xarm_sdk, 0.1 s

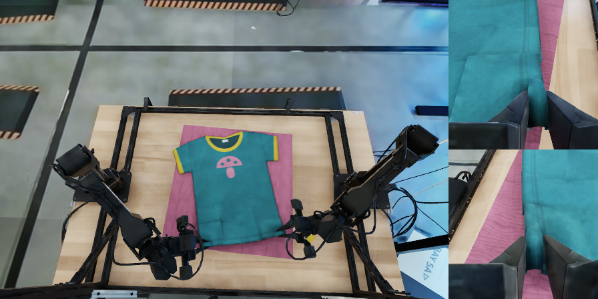R -177 -161 140, -15 79 -59, 99 16 -4, 12. L -219 87 136, 12 -80 -59, -99 -16 2, 12. Camera -304 27 1034, 43 0 -90, 2 -100 0
right.set_servo_cartesian([-177.4, -160.8, 139.7, -176.2, -53.6, 96.2])
right.set_gripper_position(127)
left.set_servo_cartesian([-218.6, 87.5, 135.5, 178.1, -53.7, -79.3])
left.set_gripper_position(129)

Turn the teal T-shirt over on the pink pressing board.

right.set_servo_cartesian([-173.8, -160.6, 152.4, -173.3, -53.8, 93.9])
right.set_gripper_position(0)
left.set_servo_cartesian([-215.7, 87.8, 150.2, 175.5, -54.0, -77.2])
left.set_gripper_position(0)
